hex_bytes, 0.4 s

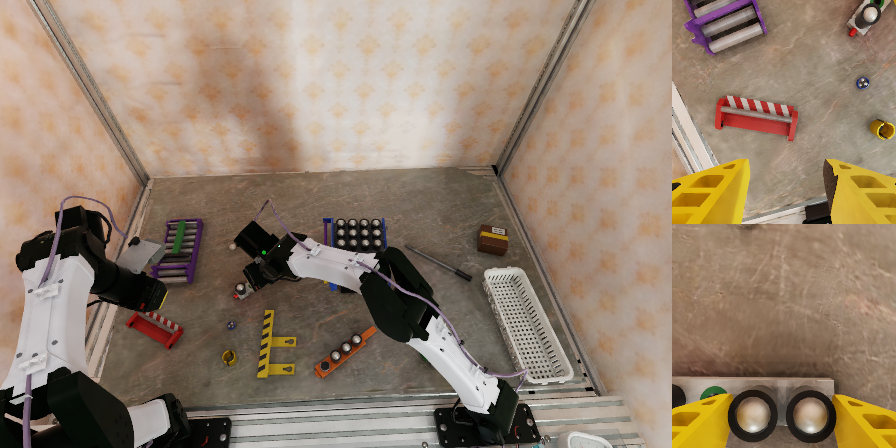R -165 799 479, -30 87 40, 79 0 61, 56. L -367 651 334, 7 97 25, 96 0 -27, 45. Camera 833, 1 78 62, 100 -2 0

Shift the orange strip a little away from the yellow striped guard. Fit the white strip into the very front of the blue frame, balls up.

8B37FE6B5800800800D7B800800800800800800849
